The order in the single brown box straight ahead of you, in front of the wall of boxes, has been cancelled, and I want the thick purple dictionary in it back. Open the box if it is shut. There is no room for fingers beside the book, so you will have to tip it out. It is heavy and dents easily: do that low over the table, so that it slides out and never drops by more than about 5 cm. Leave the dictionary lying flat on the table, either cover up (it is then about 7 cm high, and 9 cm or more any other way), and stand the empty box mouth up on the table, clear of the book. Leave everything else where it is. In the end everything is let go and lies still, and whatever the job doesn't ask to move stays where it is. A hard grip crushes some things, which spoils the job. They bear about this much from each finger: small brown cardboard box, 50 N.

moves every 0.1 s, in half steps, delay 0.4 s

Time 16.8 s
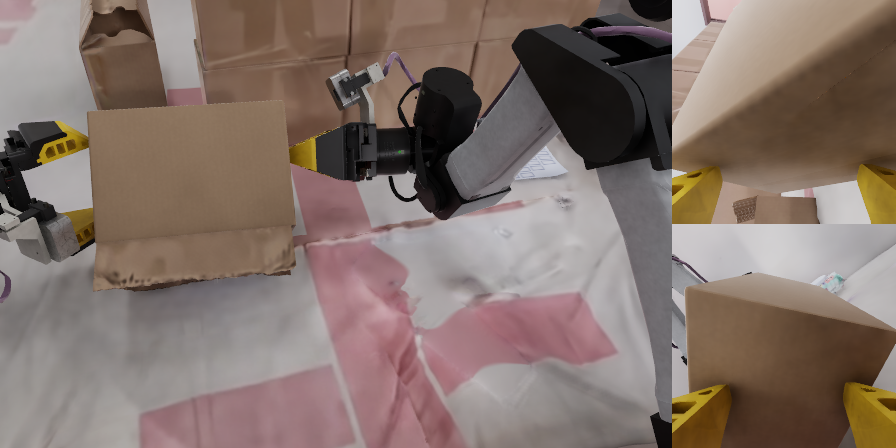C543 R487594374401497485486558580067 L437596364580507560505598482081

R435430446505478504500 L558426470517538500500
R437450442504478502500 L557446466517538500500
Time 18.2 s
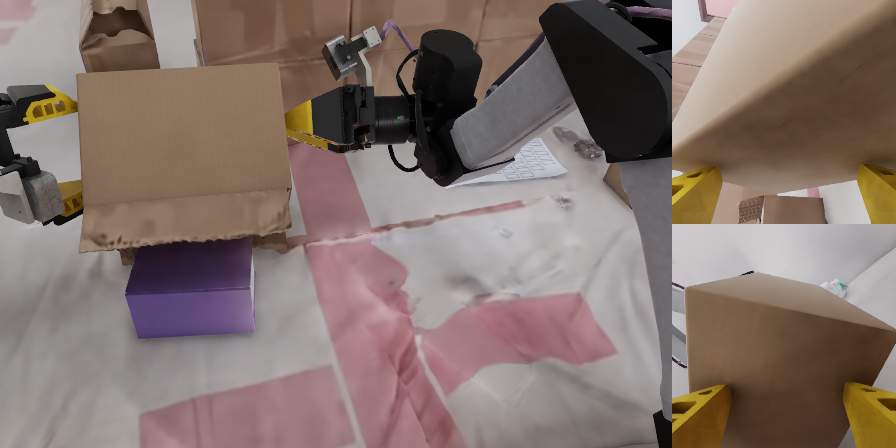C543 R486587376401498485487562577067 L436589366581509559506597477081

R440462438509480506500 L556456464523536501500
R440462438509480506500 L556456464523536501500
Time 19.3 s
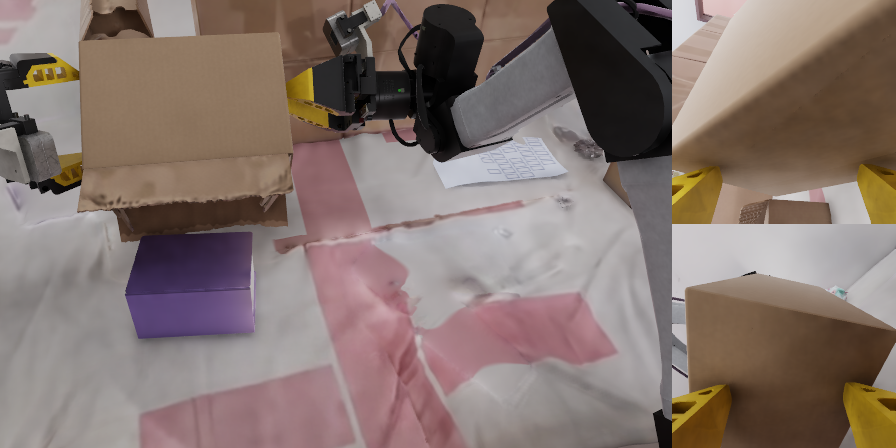C543 R487580383401497485487569571067 L436582372582512556507595469081

R461530467416486480500 L585490497432518478500
R463514463419490480500 L587492493433516477500
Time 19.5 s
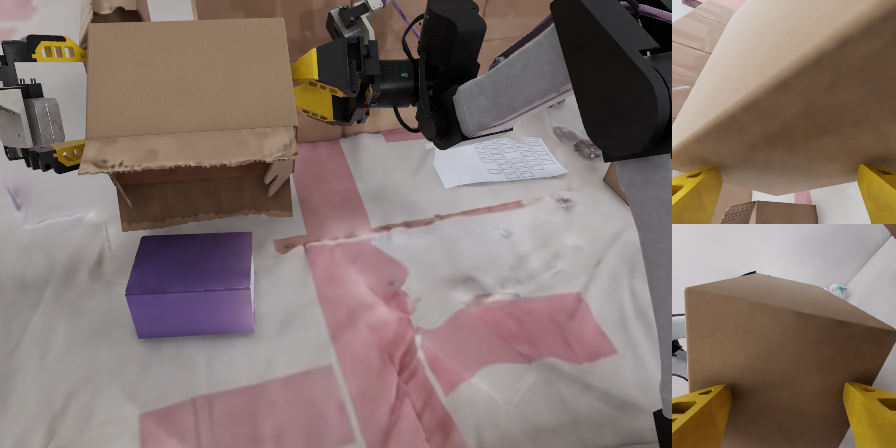C543 R488579386401497485489580560067 L437580375582519554509589455081

R466500458423494482500 L590494491432516475500
R466500458423498480500 L592500490432514475500
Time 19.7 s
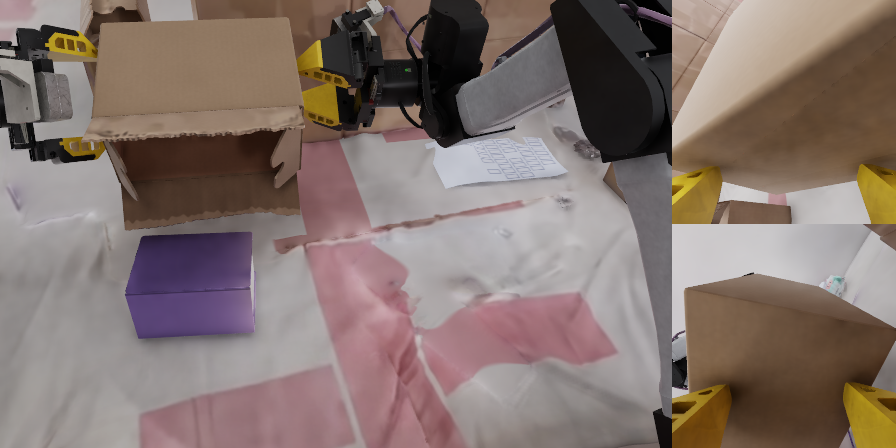C543 R489580388401498486492590543067 L439581377582526551513578439081

R468492459427502479500 L591496493436514473500
R467488465433506477500 L592492494440514472500
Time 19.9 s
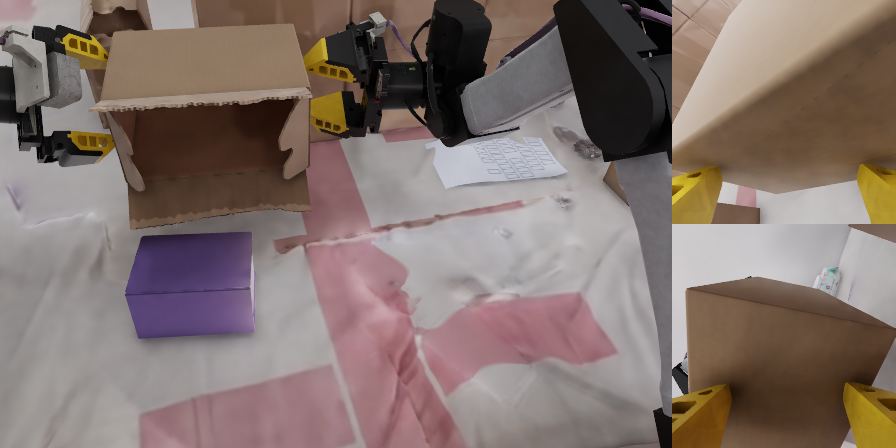C543 R491582390401499487496597524067 L441583378582532546517564425081

R467492465435508476500 L592494494440514472500
R467492462441506474500 L593500491439514470500
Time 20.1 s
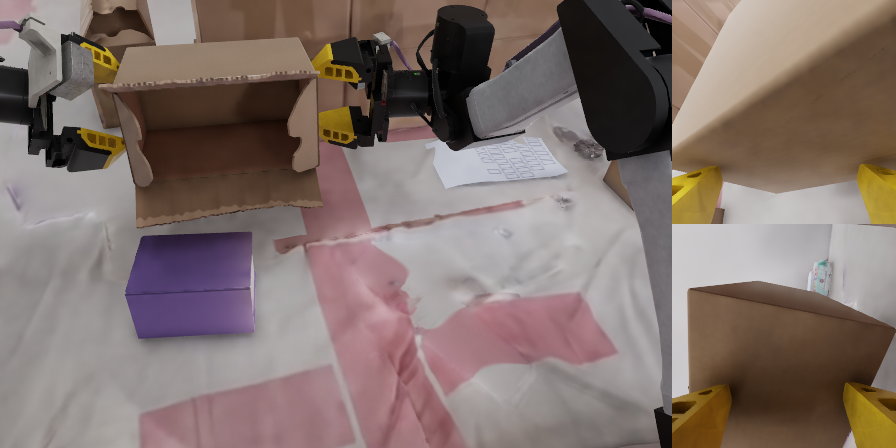C543 R494587391400502491503600497067 L444587378584539539522541412081

R466490458444502471500 L595504490436512467500
R466494453446498470500 L595504487437512464500
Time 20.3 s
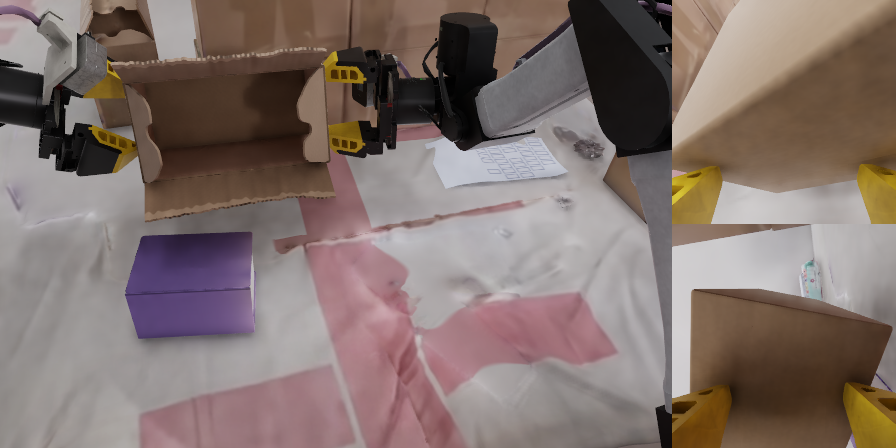C543 R496589392400507496508597477067 L446589378585542533525524406081

R463494453448496469500 L595498490437512462500
R459502451449492471500 L592490494443512460500
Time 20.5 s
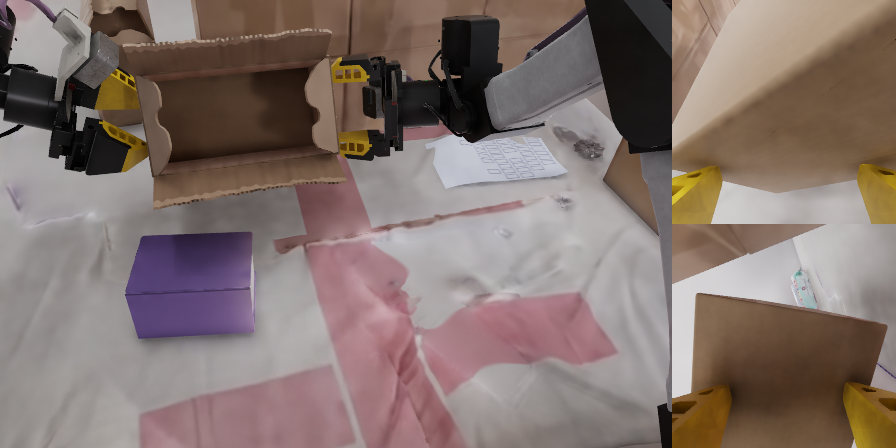C543 R498592393401514501512590459067 L449592378586543527527506404081

R457514447449490471500 L590486494446512457500
R447516445446488470500 L588490495445512456500
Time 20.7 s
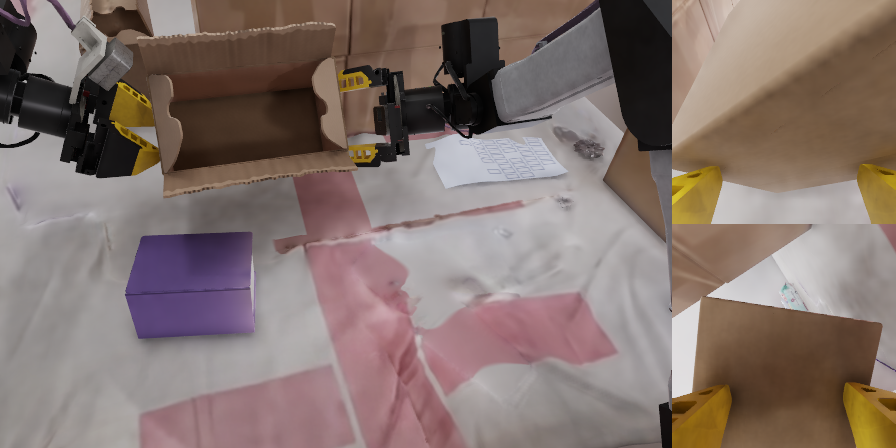C543 R500596393402522503516582446067 L450595378587544521528490405081

R440522442442488468500 L585498497444510457500
R439528443442488465500 L576506502447510462500
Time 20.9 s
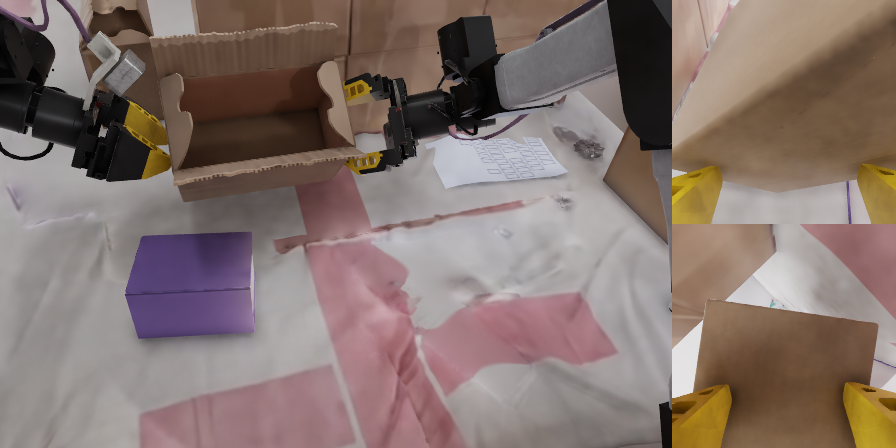C543 R502600394406533505521570432067 L453599377589543515529472409081

R436530443445490466500 L567508500451508464500
R434530447463488480500 L558510497472508471500
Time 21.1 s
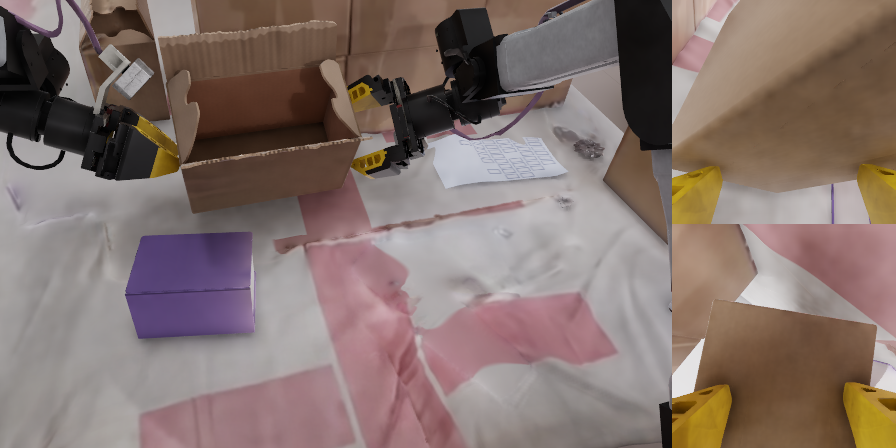C543 R504602394410543504525559423067 L455602377591540510528456415081

R438532449478488494500 L552512494489508478500
R434522454489486505500 L550502498503508483500
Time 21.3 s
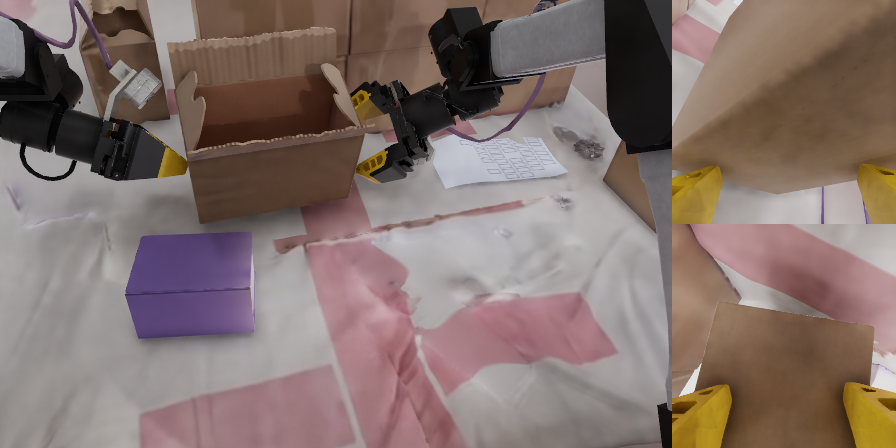C543 R506606395416554500528544415067 L456606378593535505527441424081

R430526459494486509500 L549506499508508487500
R432524458494486509500 L549506499509510489500
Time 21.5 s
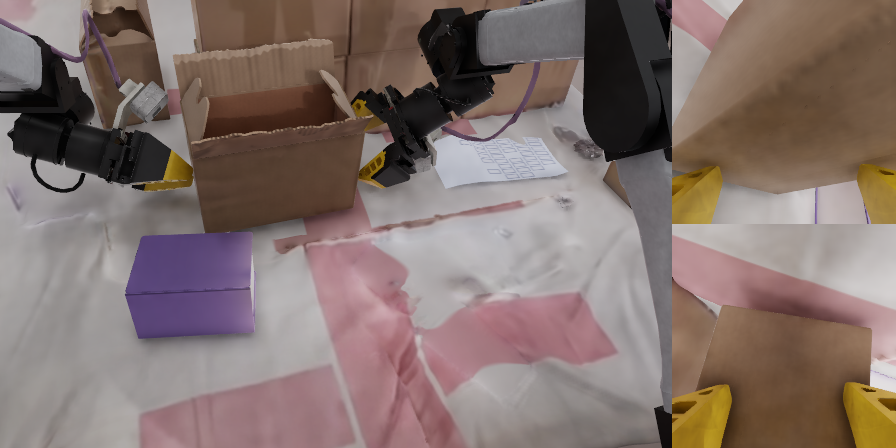C543 R507611395423564496531531410067 L457610378595531501524430433081

R432524458494484509500 L550504498509510489500
R433518455491484509500 L549498496510510490500
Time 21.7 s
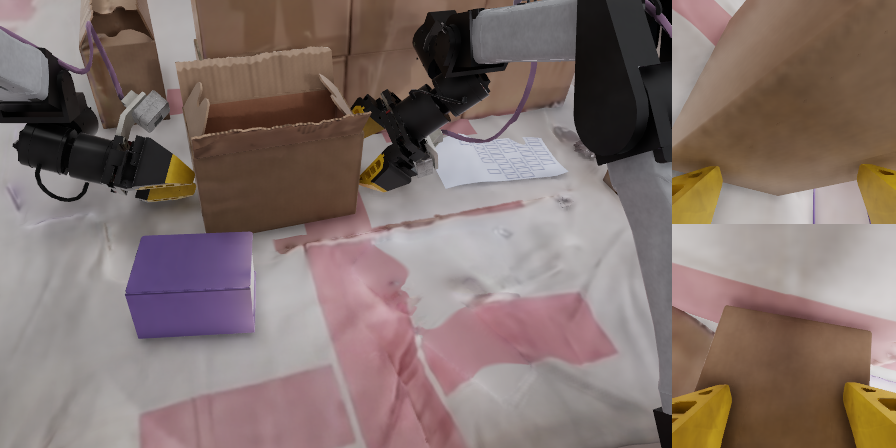C543 R507612395425566494531527409067 L457611378596529501522426436081

R433516455491484509500 L549498496510510490500
R433516455491484509500 L549498496509510491500
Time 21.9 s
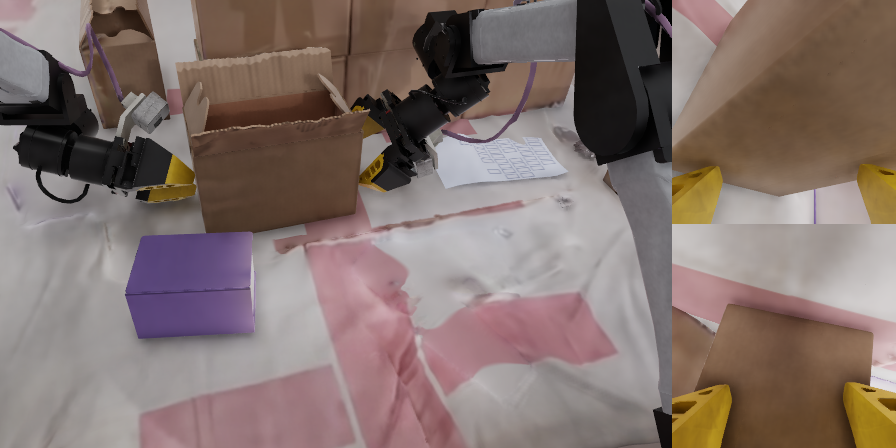C543 R507613395425566495530528409067 L457612378596528501522426436081

R433516455491484509500 L549498496510512493500
R433516455491484509500 L549498496510512493500
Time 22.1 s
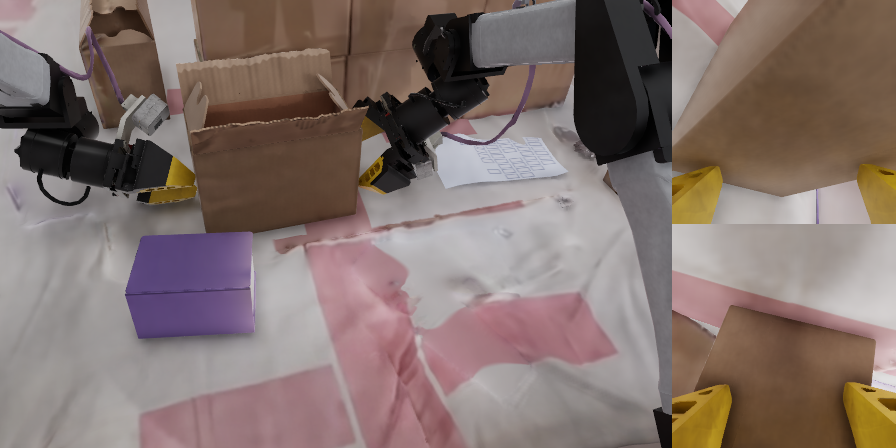C543 R507613395425566496530528409067 L457612378596527501522426437081

R433516455491484509500 L549498496510512493500
R470508482498494504500 L526500501511508502500
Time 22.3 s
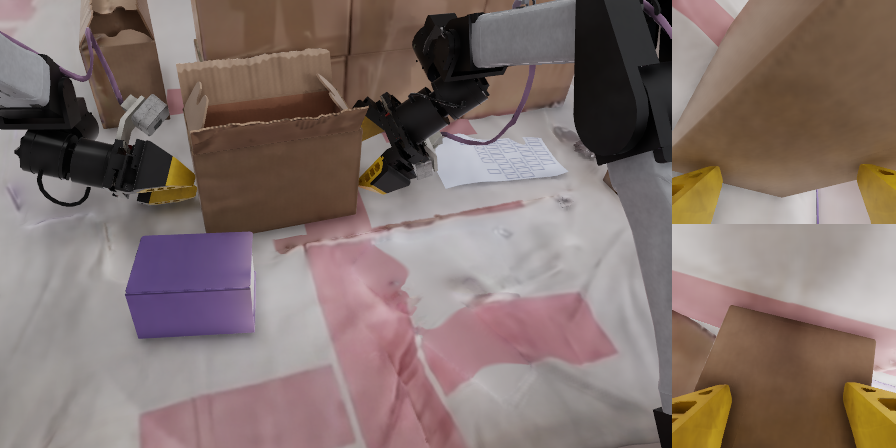C543 R507613395425566496530528409067 L457612378596527502521426437081

R507500510502504499500 L502504506510504510500
R523496515 L483500500510504510500
R539490519 L464496492511504512500
R567462523 L437464482511500509500
R587434528 L414438474511498509500
R594410520 L412406465511496509500
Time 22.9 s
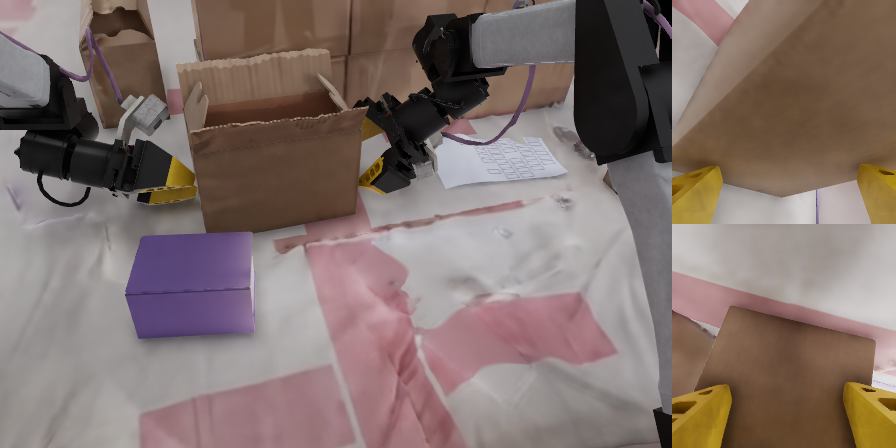C543 R507613396425566496530528409067 L457612378596527501522426437081

R586398502 L428376456513498511500
R559410479 L455374456515502511500
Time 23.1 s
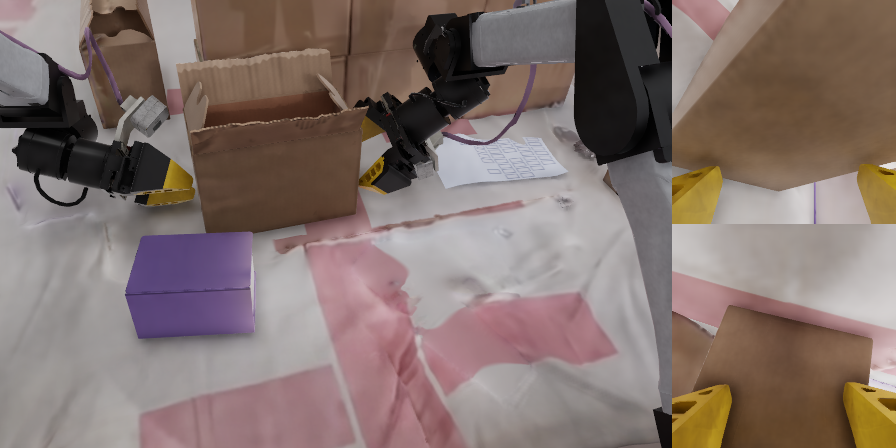C543 R509612396426567495530527409067 L455612376596528500522426436081

R540418470 L472388458514504509500
R522442472 L487430472510504507500
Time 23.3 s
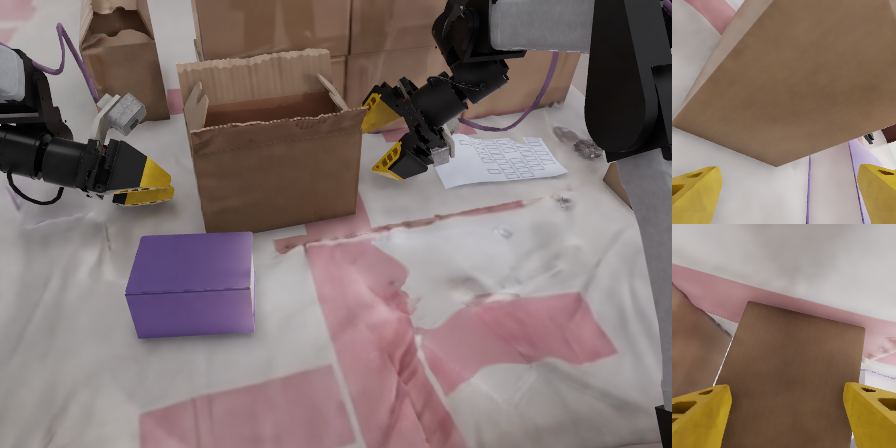C543 R515607399425566497529529409067 L449610375596529503524426437081

R514454482 L494464482506504508500
R510464490 L494482492506504508500
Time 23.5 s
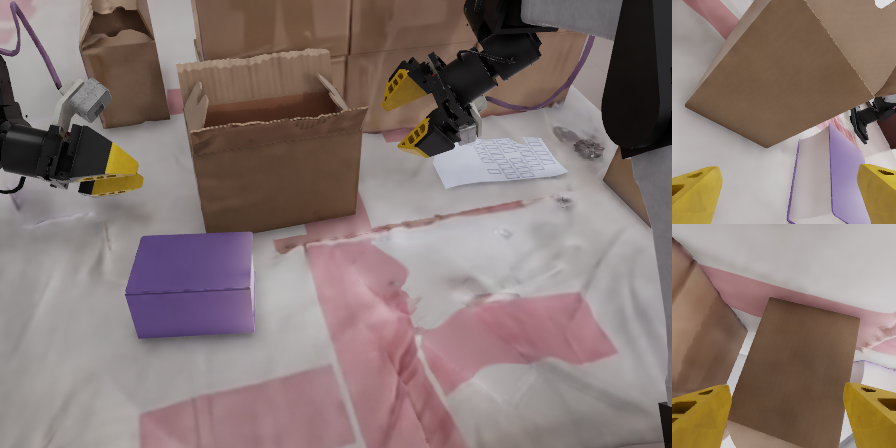C543 R522600401425567499527530408067 L442602372595529506527427437081

R508464497507500502500 L494484495509502509500
R508464501508502501500 L493484498509502509500
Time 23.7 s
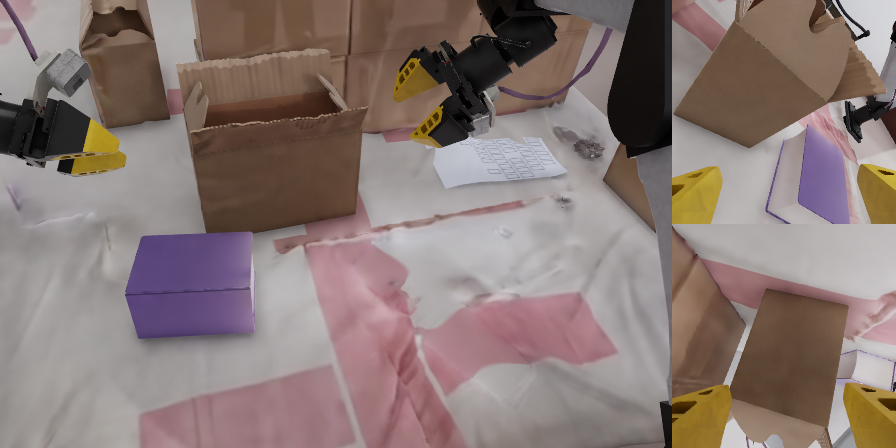C543 R524596399426567496529526408067 L441592369595530506526429435081

R507464502508502501500 L493484498510502507500
R506468501508500501500 L494486499509502506500
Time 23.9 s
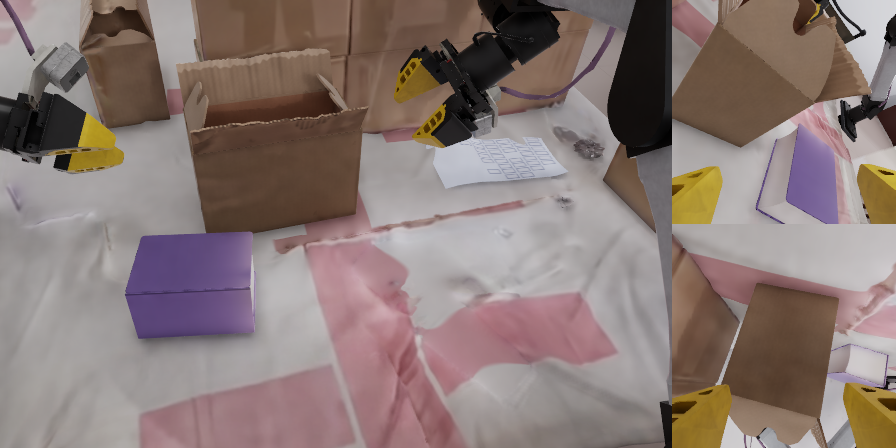C543 R524595397426567494530525408067 L441592368595530505526428436081

R504480502 L496490501506502505500
R505492504 L498494501
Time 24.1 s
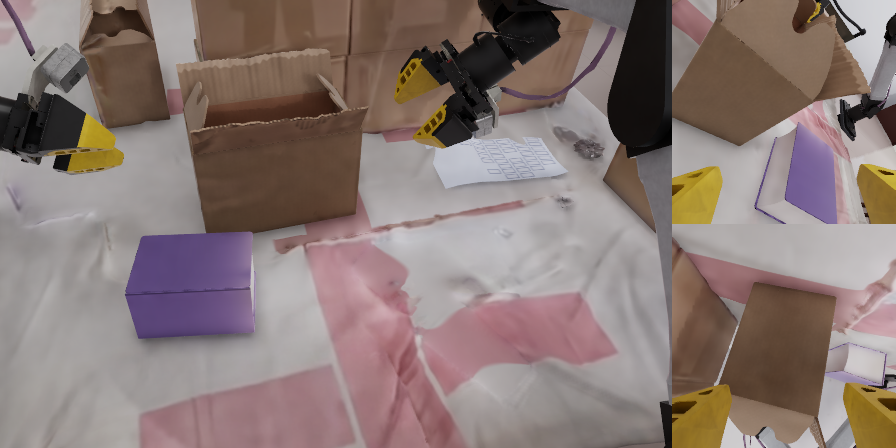C543 R524595397426567494530524408067 L441592368595530505526428436081

R504500505
R502502503
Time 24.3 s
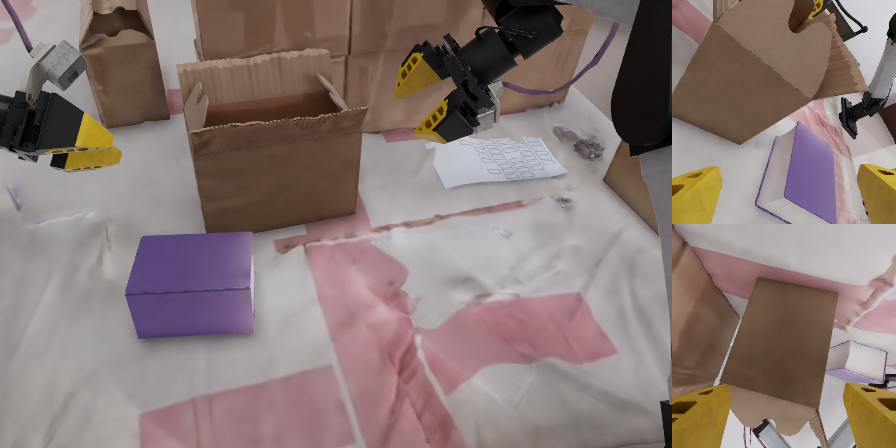C543 R524593397426567495530526408067 L440591368595532505527429435081

hold
hold
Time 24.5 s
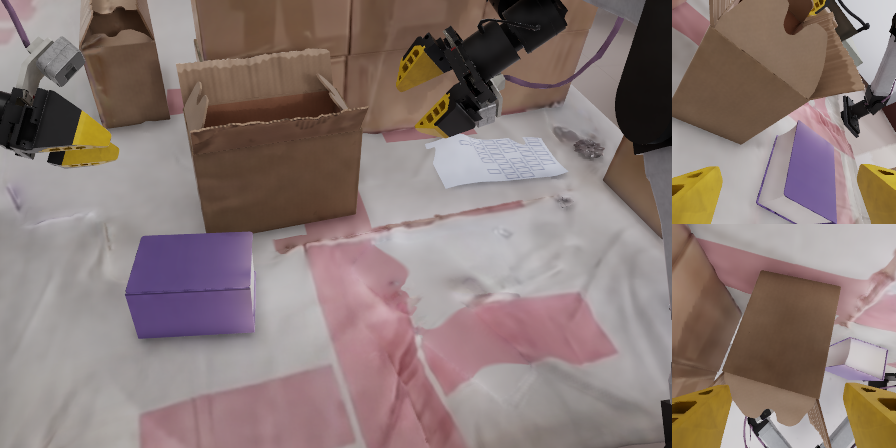C543 R524591397426567496530528409067 L440590368594533505528431433081

hold
hold
